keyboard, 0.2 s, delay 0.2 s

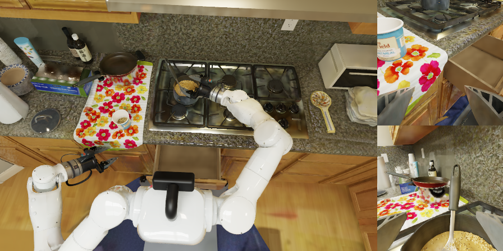R -3 912 724, -85 13 51, 53 8 85, 86. L -368 1031 375, 63 51 58, 68 -2 -73, 66. Camera 1087, 1 89 46, 100 -1 0

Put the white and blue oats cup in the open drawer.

L> d1 r18 w47 k5 e4 j7 x23
